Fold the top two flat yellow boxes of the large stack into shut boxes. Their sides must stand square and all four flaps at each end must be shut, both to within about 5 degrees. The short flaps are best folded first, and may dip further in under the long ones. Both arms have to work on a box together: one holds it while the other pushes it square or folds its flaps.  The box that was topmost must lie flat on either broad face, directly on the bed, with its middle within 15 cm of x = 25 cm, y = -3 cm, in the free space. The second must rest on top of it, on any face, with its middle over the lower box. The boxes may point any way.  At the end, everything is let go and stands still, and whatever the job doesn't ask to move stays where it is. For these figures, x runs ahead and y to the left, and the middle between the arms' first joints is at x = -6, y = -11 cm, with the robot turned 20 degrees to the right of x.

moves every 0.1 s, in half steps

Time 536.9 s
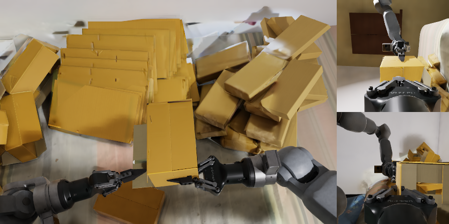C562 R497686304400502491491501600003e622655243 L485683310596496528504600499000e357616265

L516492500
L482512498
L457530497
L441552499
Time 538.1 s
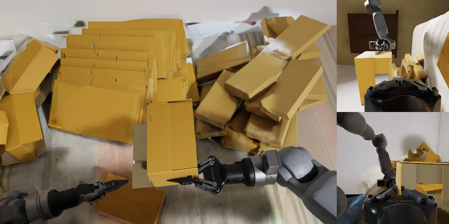C562 R497685304400502491491501600003e622655243 L473706310596496528505600499000e356633258

L553496510
L545454505
L518426502
L524426501
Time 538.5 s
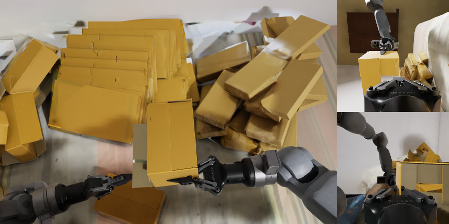C562 R497685304400502491491501600003e622655243 L479697312596496528504600499000e356630259

L544434499
L540458499
L528478501
L520492502
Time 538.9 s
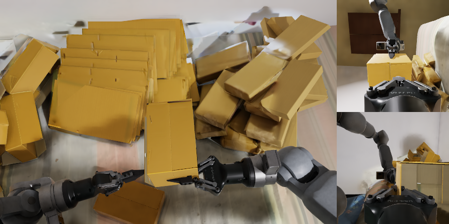C562 R497685304400502491491501600003e622655243 L486691312596496528505600499000e356628260

L518490502
L516490500
L516492502
L514494502
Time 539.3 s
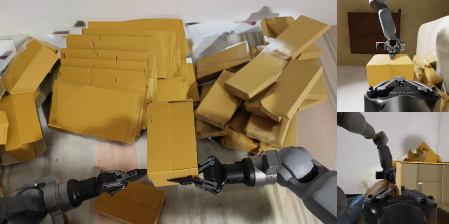C562 R498686305400502491491502600003e622655243 L488690312596496528504600499000e356630260

L512494501
R498498498 L508492499
R498496496 L506492497
R498496496 L506492495
R498496496 L506492495
R498496496 L506492497
R498496496 L506492497
R498496496 L506492497
R498496496 L506492495
R498498496 L475494493
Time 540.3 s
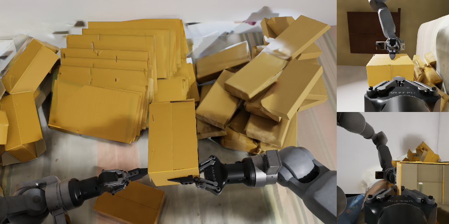C562 R498686305400502492492502600003e622655243 L489690313596496528504600499000e356631259

R498498496 L447498490
L431512494
L449514498
R491502493509492489498 L455516507500506518500
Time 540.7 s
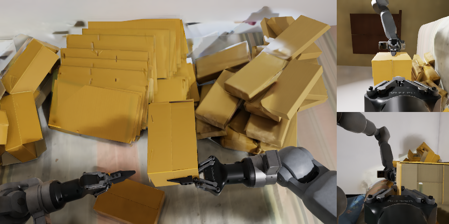C562 R497686304401504490490501599003e622655244 L477690311596497526503600499000e357618264

R482504484515482476498 L449512516499514530500
R476498485519478474498 L446510520502520534500
R478504486521478475498 L448510520502520534500
R480514486519478476498 L444512521504518534500
